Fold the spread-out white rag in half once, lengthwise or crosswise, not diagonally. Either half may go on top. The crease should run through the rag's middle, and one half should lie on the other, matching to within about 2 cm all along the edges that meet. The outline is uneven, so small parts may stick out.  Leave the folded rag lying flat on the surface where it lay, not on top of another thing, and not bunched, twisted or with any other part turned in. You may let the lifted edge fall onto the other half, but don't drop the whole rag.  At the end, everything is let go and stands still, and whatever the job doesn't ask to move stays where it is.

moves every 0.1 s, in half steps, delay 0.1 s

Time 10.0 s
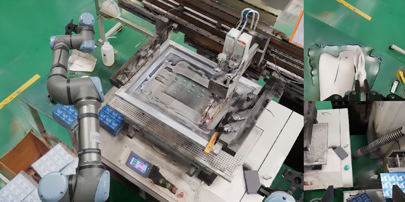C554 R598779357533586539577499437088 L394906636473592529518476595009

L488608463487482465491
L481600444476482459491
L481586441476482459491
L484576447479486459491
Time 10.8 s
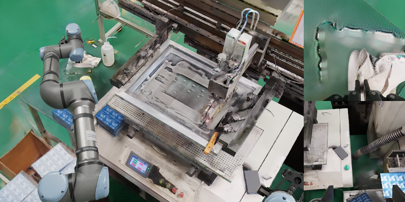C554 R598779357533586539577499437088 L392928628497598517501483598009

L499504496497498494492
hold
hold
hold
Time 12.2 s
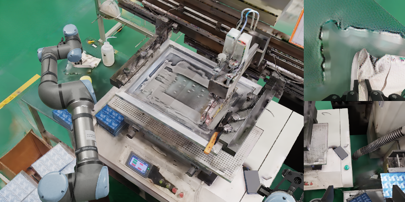C554 R598779357533586539577499437088 L391929627500599516499484599020

L499438501500506500507
L497410497499510499500
L496386496497514500500
L496376493496516498500
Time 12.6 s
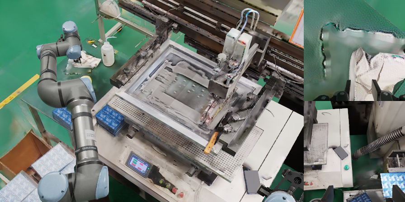C554 R598779357533586539577499437088 L391923627500599516502484599035

L498372491494518500500
L498394491494516500500
L499414493497514500500
L499440496499510501500
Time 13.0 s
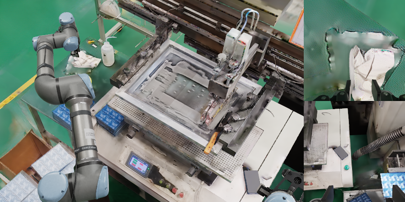C554 R598779357533586539577499437088 L391909626501599514508486599035

L497464497500506500500
L499480499
L499490499
L499494499
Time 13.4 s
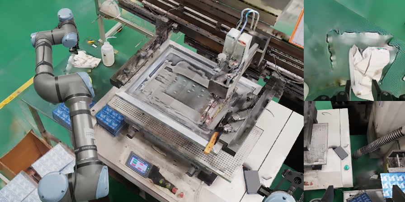C554 R598779357533586539577499437088 L391903625501599514511486598035

hold
hold
hold
hold
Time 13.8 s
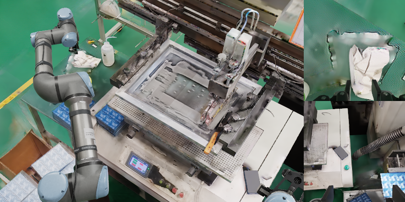C554 R598779357533586539577499437088 L391903625501599514512486598035

hold
hold
hold
hold
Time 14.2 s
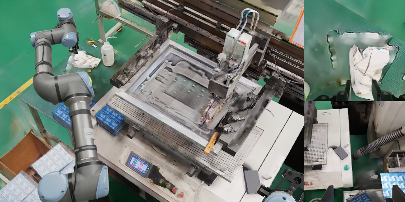C554 R598779357533586539577499437088 L391903625502599513512486598035

hold
hold
hold
hold
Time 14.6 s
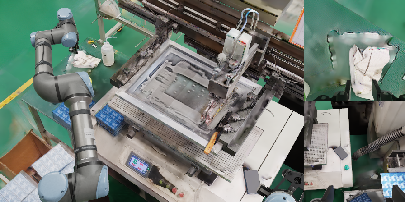C554 R598779357533586539577499437088 L391903625502599513512486598035

hold
hold
hold
hold
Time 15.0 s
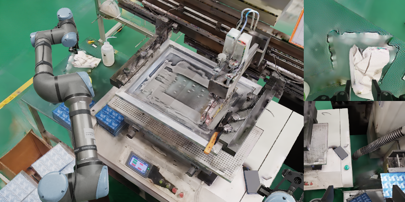C554 R598779357533586539577499437088 L391903625502599513512486598035

done
